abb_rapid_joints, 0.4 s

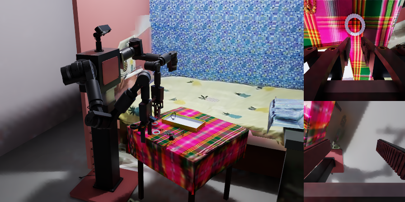R joints -69 60 125 -110 45 141 17, 451 -434 137, 2 0 -100, -1 -100 0, 86. L joints 0 74 -9 -93 -87 83 13, 343 71 65, 0 0 -100, -92 39 0, 22. Camera 930 -1681 847, -32 88 -34, 94 34 0
T_ROB_R: MoveAbsJ [-69.0,59.9,125.0,-110.4,45.3,141.2,16.7], vmax, fine, tool0;
T_ROB_R: g_MoveTo 85.6;
T_ROB_L: MoveAbsJ [0.4,74.3,-9.0,-92.6,-87.3,82.7,12.8], vmax, fine, tool0;
T_ROB_L: g_MoveTo 22.2;

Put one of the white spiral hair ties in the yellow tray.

T_ROB_L: MoveAbsJ [0.4,75.9,-8.4,-91.5,-86.9,82.1,12.0], vmax, fine, tool0;
T_ROB_L: g_MoveTo 72.3;
